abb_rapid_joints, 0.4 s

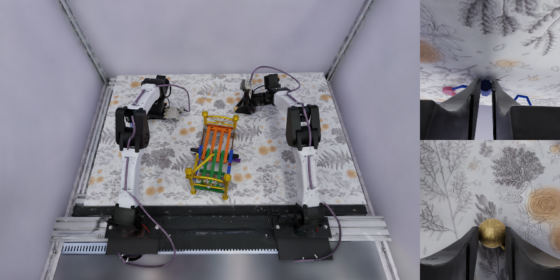R joints 6 147 115 -26 -62 -54, 539 -102 26, 14 91 -38, 99 -16 0, 27. L joints -8 146 126 -69 -17 84, 499 327 12, 6 29 -95, -100 3 -6, 12. Camera -180 10 949, 51 2 -86, 0 -100 -2
T_ROB_R: MoveAbsJ [6.5,147.0,115.1,-26.3,-62.4,-54.5], vmax, fine, tool0;
T_ROB_R: g_MoveTo 26.6;
T_ROB_L: MoveAbsJ [-8.2,146.0,125.9,-68.8,-17.4,83.7], vmax, fine, tool0;
T_ROB_L: g_MoveTo 12.0;

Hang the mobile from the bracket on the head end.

T_ROB_R: MoveAbsJ [6.5,146.7,115.2,-26.5,-62.4,-54.5], vmax, fine, tool0;
T_ROB_R: g_MoveTo 0.0;
T_ROB_L: g_MoveTo 0.0;
